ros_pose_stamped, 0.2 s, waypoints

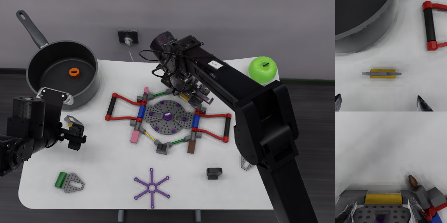R 446 -80 44, 17 -16 -97, -65 -76 1, 51. L 333 236 77, 55 -16 -82, -27 -96 0, 71. Camera 19 -13 841, 42 -2 -91, 0 -100 2
right_pose: {position: {x: 0.4461, y: -0.0801, z: 0.0435}, orientation: {x: 0.932, y: -0.343, z: 0.106, w: 0.047}}
right_gripper: {position: 0.0513}
left_pose: {position: {x: 0.3331, y: 0.2358, z: 0.0767}, orientation: {x: 0.945, y: -0.129, z: 0.297, w: 0.042}}
left_gripper: {position: 0.0707}

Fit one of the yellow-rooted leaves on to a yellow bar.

right_pose: {position: {x: 0.4459, y: -0.0801, z: 0.0434}, orientation: {x: 0.932, y: -0.343, z: 0.105, w: 0.046}}
right_gripper: {position: 0.0102}
left_pose: {position: {x: 0.3332, y: 0.2358, z: 0.0768}, orientation: {x: 0.945, y: -0.129, z: 0.298, w: 0.042}}
left_gripper: {position: 0.0719}
